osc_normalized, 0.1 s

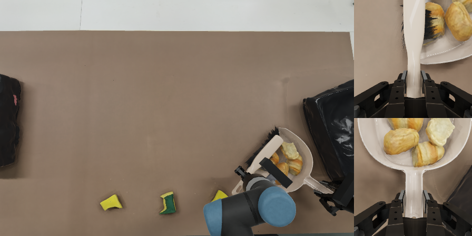R 319 -504 90, 12 14 -98, 77 -64 0, 28. L 360 -251 89, 11 -11 -99, -71 -71 0, 21. Camera 449 2 874, 15 -2 -99, -2 -100 2

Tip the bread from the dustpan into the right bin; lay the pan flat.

[0.000, 0.000, 0.000, 0.000, 0.000, 0.000, 0.99, 0.001, 0.002, -0.003, 0.000, 0.000, 0.000, 0.99]
